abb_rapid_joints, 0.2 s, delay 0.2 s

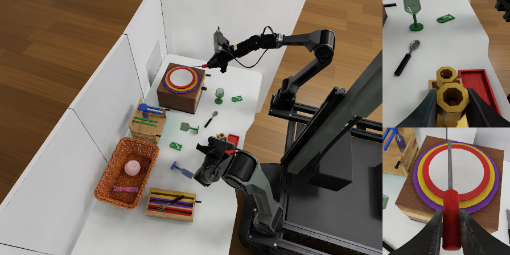R joints -3 74 -49 32 24 -40, 374 -271 259, 74 20 -64, 26 -97 0, 15. L joints -16 114 -41 91 -63 -23, 240 28 110, -8 -90 -43, -100 9 0, 26. Camera 206 568 1107, 15 -50 -85, -96 -29 0
T_ROB_R: MoveAbsJ [-3.0,73.5,-48.9,32.1,23.9,-40.3], vmax, fine, tool0;
T_ROB_R: g_MoveTo 14.7;
T_ROB_L: MoveAbsJ [-16.2,114.1,-41.2,90.9,-63.2,-22.9], vmax, fine, tool0;
T_ROB_L: g_MoveTo 26.5;

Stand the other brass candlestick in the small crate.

T_ROB_R: g_MoveTo 0.0;
T_ROB_L: MoveAbsJ [-16.2,115.3,-41.4,90.3,-63.2,-21.8], vmax, fine, tool0;
T_ROB_L: g_MoveTo 0.0;
